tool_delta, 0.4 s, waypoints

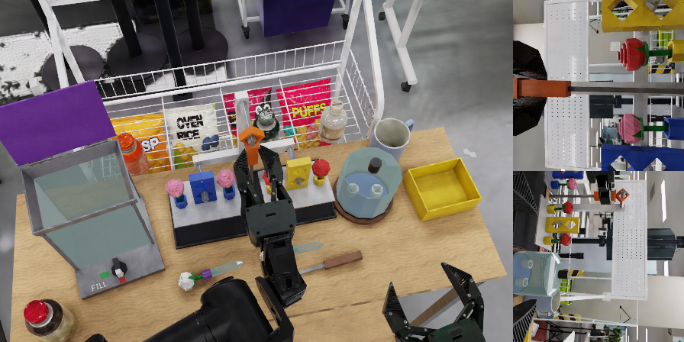R 263 835 278, -34 -1 94, 94 -4 34, 94. L -8 772 463, -22 -4 97, -97 0 -22, 19. Camera 1088, 0 88 48, 100 0 0

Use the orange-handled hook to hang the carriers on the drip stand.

L499501515500500500487
